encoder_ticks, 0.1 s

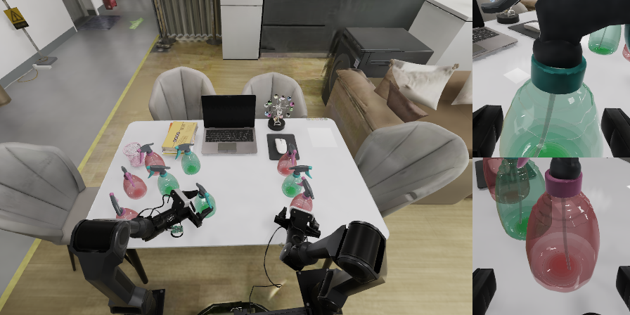R joints 53 89 -14 87 -65 -15, 257 -255 86, 82 -36 -44, -41 -91 -2, 89. L joints -7 104 -29 57 -59 -23, 319 108 115, 59 -76 -27, -79 -61 -2, 75. Camera -115 0 864, 66 -3 -75, -5 -100 0
2648,3062,1892,3034,1309,1880,89,1971,3226,1720,2693,1380,1786,75

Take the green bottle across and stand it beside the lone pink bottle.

2715,3012,1930,2967,1318,1901,90,1959,3172,1697,2735,1436,1703,48
